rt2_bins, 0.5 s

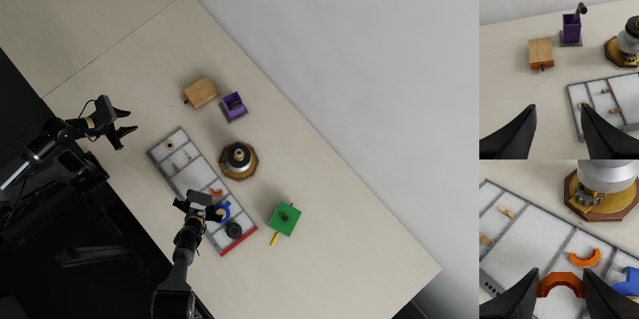R 266 -24 71, 50 41 -76, 53 -84 -10, 43. L 229 284 227, 73 -14 -67, -20 -98 -1, 45. Camera 278 -204 1387, 12 16 -98, 79 -61 0

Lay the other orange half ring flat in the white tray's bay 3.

0 122 127 108 118 125 122 159 128 128 128 128 128 128 139
